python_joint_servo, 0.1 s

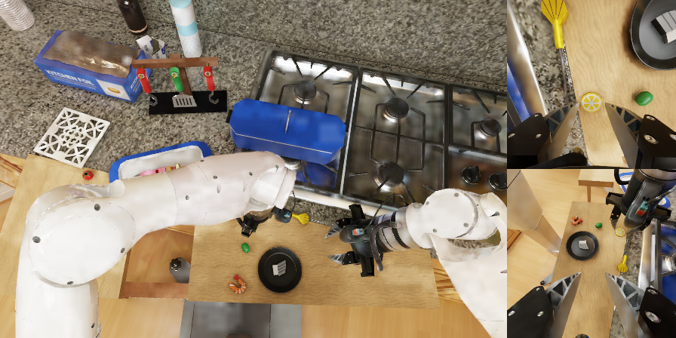R joints 45 -3 -37 -111 36 17 86, 303 -232 121, -5 53 -85, 99 11 0, 42. L joints -33 -92 40 -84 -63 40 -54, 393 -43 23, 2 8 -100, -95 33 1, 44. Camera 174 -56 849, 40 2 -92, 5 -100 0
right.servo_j([0.788, -0.046, -0.643, -1.931, 0.632, 0.290, 1.498])
right.gripper.move(0.042)
left.servo_j([-0.567, -1.607, 0.693, -1.473, -1.092, 0.690, -0.948])
left.gripper.move(0.044)

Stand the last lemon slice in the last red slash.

left.servo_j([-0.559, -1.609, 0.699, -1.472, -1.094, 0.690, -0.934])
